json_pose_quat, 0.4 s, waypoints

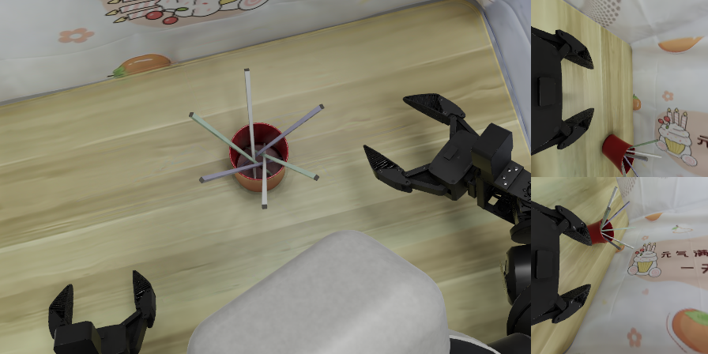R 349 -240 161, 79 46 -40, 50 -87 0, 92. L 278 232 102, 82 -11 -56, -13 -99 0, 92. Camera 141 19 1123, 19 -7 -98, -34 -94 0
{"right": {"position": [0.349, -0.240, 0.161], "rotation": [0.144, -0.808, -0.215, -0.529], "gripper": 0.092}, "left": {"position": [0.278, 0.232, 0.102], "rotation": [0.032, 0.882, -0.056, 0.467], "gripper": 0.092}}

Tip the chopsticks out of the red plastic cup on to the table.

{"right": {"position": [0.320, -0.122, 0.047], "rotation": [0.244, -0.719, -0.300, -0.577]}}
